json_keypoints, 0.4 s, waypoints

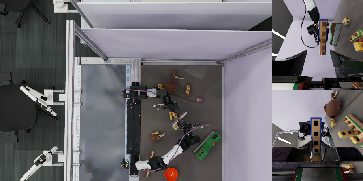R 351 103 212, -26 96 -14, 2 -14 -99, 31. L 327 164 226, 34 -94 10, 0 -10 -99, 88. Camera 56 289 2009, -3 2 -100, 100 1 -3
{"right": {"points": [381.5, -12.1, 228.2, 350.1, 106.1, 237.2, 351.1, 99.2, 186.6]}, "left": {"points": [286.4, 276.7, 214.8, 326.5, 158.7, 172.5, 326.7, 169.8, 280.2]}}

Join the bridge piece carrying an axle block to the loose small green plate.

{"right": {"points": [362.5, -13.1, 242.9, 323.0, 100.6, 241.6, 323.3, 98.7, 221.7]}, "left": {"points": [284.2, 280.5, 217.7, 324.4, 162.8, 174.0, 323.4, 172.7, 282.6]}}
